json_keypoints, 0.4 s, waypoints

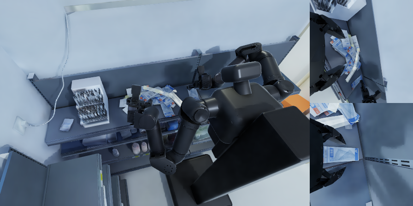R 414 -19 58, 48 -9 -87, -19 -98 0, 86. L 267 445 237, 76 -28 -58, -36 -93 -2, 103. Camera -367 512 1027, 59 -14 -80, -23 -97 0
{"right": {"points": [356.5, -7.7, 162.8, 423.9, 33.2, 57.9, 403.6, -70.9, 58.0]}, "left": {"points": [175.5, 479.5, 306.4, 245.0, 388.1, 235.8, 289.5, 502.7, 238.2]}}

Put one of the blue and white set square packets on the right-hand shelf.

{"right": {"points": [358.4, -3.1, 104.9, 423.5, 38.0, -1.2, 404.2, -65.9, -0.7]}}
